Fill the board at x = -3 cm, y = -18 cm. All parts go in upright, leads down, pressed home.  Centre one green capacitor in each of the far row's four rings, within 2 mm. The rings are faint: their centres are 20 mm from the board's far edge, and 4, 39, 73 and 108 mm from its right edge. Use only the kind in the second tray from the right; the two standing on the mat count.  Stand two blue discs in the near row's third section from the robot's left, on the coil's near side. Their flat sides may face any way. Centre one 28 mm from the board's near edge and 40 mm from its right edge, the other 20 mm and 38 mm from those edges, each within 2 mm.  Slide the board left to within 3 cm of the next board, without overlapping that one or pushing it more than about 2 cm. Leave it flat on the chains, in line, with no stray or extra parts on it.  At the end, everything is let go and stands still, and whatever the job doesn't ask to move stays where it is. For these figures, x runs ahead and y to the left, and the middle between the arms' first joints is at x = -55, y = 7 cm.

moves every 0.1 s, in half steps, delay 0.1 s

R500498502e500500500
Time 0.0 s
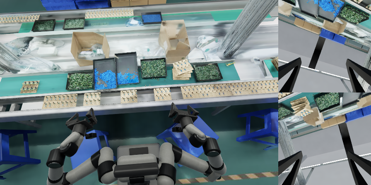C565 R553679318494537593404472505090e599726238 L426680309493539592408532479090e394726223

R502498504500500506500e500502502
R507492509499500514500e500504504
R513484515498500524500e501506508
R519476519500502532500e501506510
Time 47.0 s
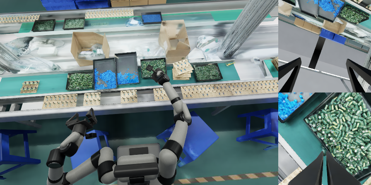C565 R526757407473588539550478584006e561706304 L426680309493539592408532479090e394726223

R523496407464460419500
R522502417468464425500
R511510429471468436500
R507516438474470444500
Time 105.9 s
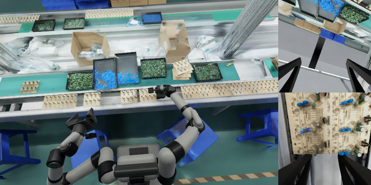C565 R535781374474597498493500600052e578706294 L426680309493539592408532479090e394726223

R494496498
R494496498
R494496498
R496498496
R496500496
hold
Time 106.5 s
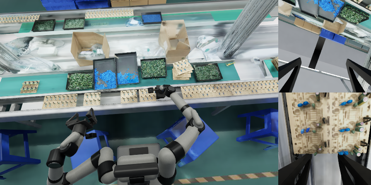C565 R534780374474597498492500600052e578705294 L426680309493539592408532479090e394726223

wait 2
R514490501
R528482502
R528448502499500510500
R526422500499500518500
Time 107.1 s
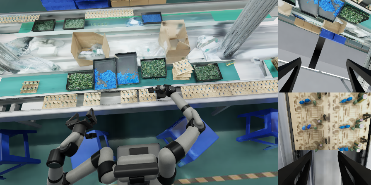C565 R535778373473596497492501600052e579704293 L426680309493539592408532479089e394726223

R518408503503500518500
R510412501501500516500
R502432498499500512500
R502440500499500508500
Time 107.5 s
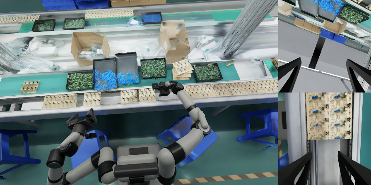C565 R537763373462592496493501600052e583699289 L426680309493539592408532479089e394726223

R500454500
R502464500
R504480500
R504490500
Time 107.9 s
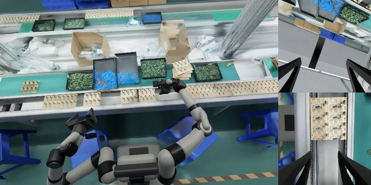C565 R537755373459591496492501600052e583696289 L426680309493539592408532479089e394726223

R506496500
R506496500
R504496500
R504496500
R502496502
hold
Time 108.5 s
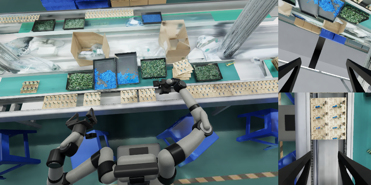C565 R537754373459591496492501600052e583696288 L426680309493539592408532479089e394726223

hold
hold
hold
hold
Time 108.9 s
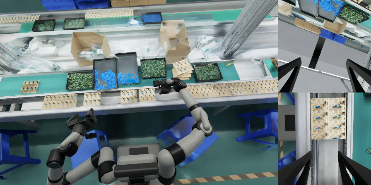C565 R537754373459591496492501600052e583695288 L426680309493539592408532479089e394726223

hold
hold
hold
hold
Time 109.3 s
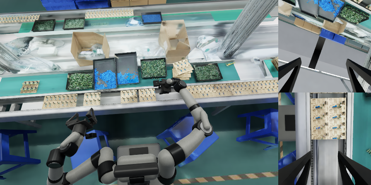C565 R537754373459591496492501600052e583695288 L426680309493539592408532479089e394726223

hold
hold
hold
hold
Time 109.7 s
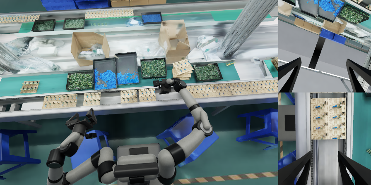C565 R537754373459591496492501600052e583695288 L426680309493539592408532479089e394726223

done
